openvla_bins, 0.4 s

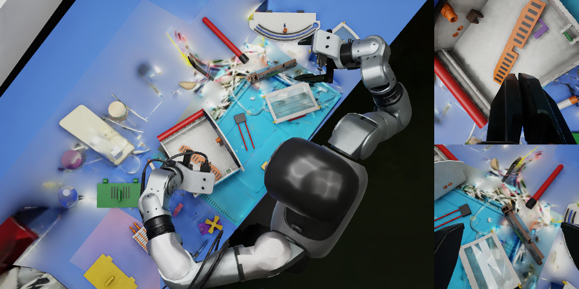R 196 -198 1063, -79 0 61, 16 -96 21, 82. L -69 57 1112, 28 -13 95, -19 96 19, 2. Camera 1206, 0 -18 -98

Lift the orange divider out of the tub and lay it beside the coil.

128 128 128 128 128 128 255 132 128 129 141 135 73 27
